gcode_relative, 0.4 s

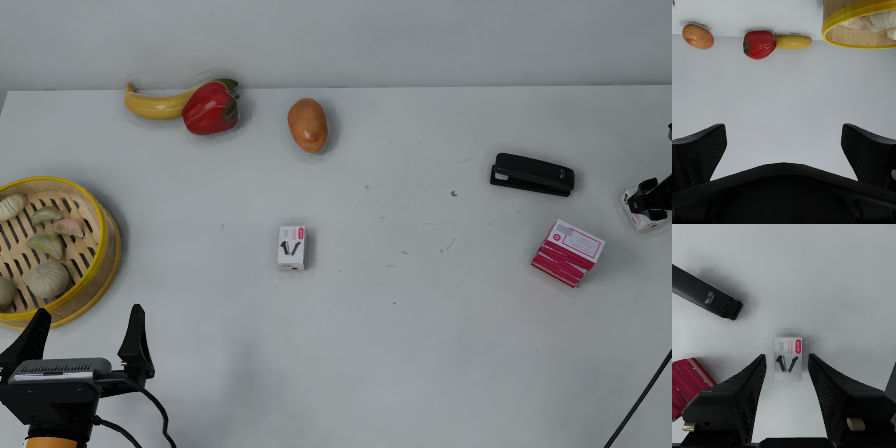R 416 -416 50, 30 14 -94, 32 -95 -4, 52. L 183 300 196, 98 4 -20, -5 100 -3, 100. Camera 3 2 830, 43 4 -90, 3 -100 -3

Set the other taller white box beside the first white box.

T1 G91 G1 X0.6 Y0.1 Z-11.1 A0.0 B-0.2 C-0.7 S50.5
